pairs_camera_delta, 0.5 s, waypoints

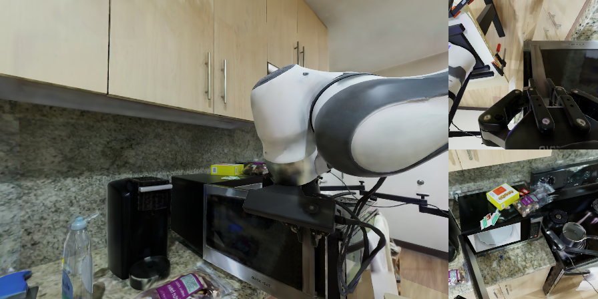R 183 191 391, 32 88 35, -77 2 64, 24. Camera 353, 0 -100 4

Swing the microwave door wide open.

position x=-15 y=-6 z=-13 rotation rx=-0.1 ry=+2.8 rz=+0.0 grip=+22
